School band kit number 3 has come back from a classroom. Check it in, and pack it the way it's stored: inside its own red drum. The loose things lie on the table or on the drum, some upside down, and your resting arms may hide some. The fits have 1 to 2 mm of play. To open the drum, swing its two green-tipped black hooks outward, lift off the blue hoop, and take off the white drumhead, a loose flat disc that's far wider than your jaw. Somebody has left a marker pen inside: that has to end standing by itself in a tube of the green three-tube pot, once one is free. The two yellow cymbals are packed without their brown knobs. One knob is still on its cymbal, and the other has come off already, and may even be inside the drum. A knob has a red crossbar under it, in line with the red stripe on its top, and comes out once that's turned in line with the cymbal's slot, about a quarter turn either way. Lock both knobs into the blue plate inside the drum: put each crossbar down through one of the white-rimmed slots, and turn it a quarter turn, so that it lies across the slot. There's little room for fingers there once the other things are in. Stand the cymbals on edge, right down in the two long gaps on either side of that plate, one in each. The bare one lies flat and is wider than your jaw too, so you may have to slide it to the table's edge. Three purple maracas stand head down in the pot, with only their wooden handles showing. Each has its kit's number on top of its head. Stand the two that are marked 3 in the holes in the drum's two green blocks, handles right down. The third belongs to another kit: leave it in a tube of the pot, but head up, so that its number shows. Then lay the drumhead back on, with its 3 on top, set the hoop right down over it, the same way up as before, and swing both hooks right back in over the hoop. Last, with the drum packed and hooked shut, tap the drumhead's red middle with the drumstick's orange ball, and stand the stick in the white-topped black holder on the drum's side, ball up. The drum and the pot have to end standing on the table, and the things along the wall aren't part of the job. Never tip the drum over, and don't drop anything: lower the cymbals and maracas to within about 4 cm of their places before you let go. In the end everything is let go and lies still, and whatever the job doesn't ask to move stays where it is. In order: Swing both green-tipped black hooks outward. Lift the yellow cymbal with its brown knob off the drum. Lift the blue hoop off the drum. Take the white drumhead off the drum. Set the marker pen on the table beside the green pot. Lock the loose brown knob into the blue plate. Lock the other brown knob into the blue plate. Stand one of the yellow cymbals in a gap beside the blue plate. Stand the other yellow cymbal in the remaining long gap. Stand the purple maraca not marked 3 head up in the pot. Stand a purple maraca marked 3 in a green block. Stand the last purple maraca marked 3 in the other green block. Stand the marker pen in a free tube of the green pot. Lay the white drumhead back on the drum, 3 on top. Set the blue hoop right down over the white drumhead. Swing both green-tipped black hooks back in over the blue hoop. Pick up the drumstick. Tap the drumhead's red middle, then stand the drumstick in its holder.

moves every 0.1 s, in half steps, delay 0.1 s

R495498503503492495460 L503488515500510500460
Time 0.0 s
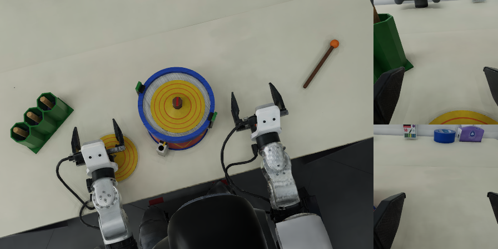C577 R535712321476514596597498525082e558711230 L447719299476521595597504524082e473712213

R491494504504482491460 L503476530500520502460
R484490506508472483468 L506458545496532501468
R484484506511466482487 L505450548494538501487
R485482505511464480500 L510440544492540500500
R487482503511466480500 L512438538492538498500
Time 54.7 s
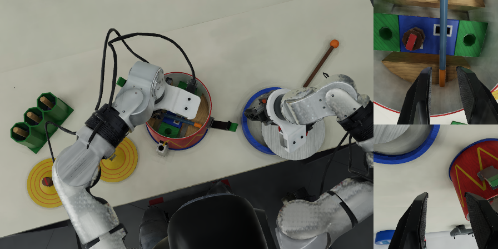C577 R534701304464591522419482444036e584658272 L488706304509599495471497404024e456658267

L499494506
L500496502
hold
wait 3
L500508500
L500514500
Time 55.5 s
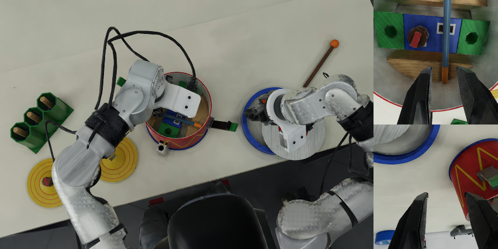C577 R534701304464591522419482444036e584658272 L488705305508600496471499404024e457658267

L498524500
L497532497
L497534497
L499534498e502504500
L499530498e503502503
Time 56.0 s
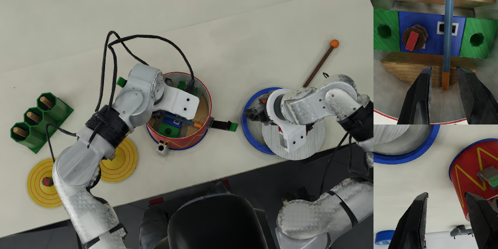C577 R534701304464591522419482444036e584658272 L487710305508600497471499404024e456660267

L499528496
L500518498
L500510498
L500506498
L500506498
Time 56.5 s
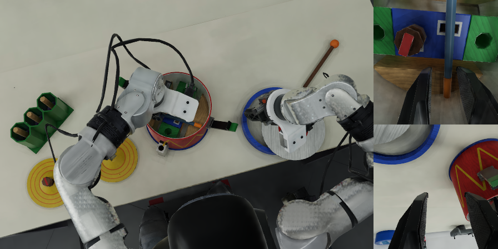C577 R534701304464591522419482444036e584658272 L487714305508600497470500404024e457660267

L500504498498500500475
L501504496498500500475
L500504498500500500488
L500504498500500500494
L500502498500500500494
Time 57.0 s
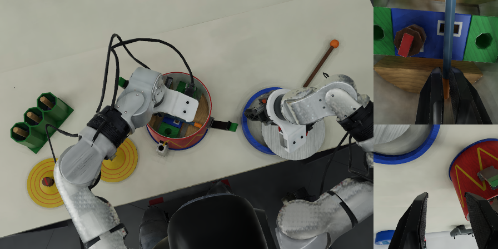C577 R534701304464591522419482444036e584658272 L487714305508600497470499404006e457660267

L500502498500500500494
L500486498
L500472498
L500446500
L501426502
L501420502
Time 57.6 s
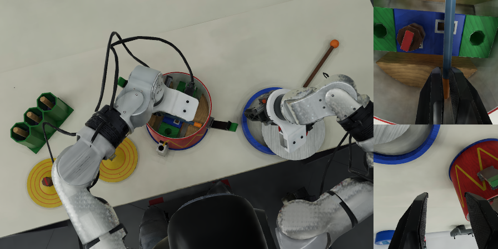C577 R534701304464591522419482444036e584658272 L487709305507600497470499405006e456658267

L502426500
L501452502
L503474503e505478497
L501488502e505484497
L500492500
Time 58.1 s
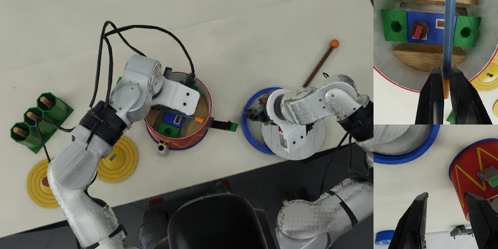C577 R534701304464591522419482444036e584658272 L487699305508600496470499405006e457652266

L498496501
L499492504
L499492504
L500494502
hold
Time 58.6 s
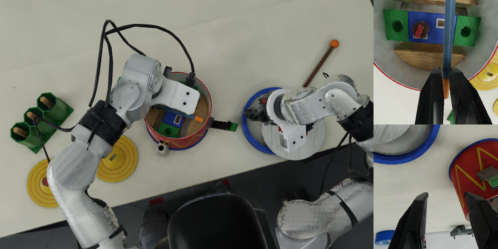C577 R534701304464591522419482444036e584658272 L487698305508600497470499404006e457651266

hold
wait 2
R475500508504498501500 L482488498500490500494
R451502517508496502500 L462476495500480500494
R429496528512494501500 L444470493500470500494
R429492532513496499500 L441474490498468500494
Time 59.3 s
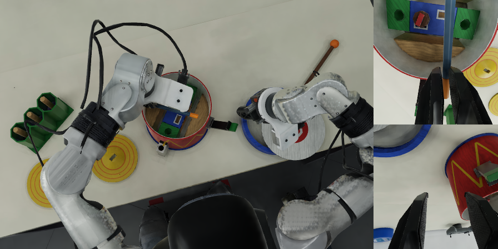C577 R528701306463590523421483441036e581659276 L483695305508600499477501403006e455649264

R439490531509498498500 L449480490498472500494
R441492525506496493500 L445486489498472500494e480478473
R435490523504494491500 L439488487498472500494e480478471
R434490519504492491500 L439494487496472499494
R437502505501492486500 L436506485496470499494
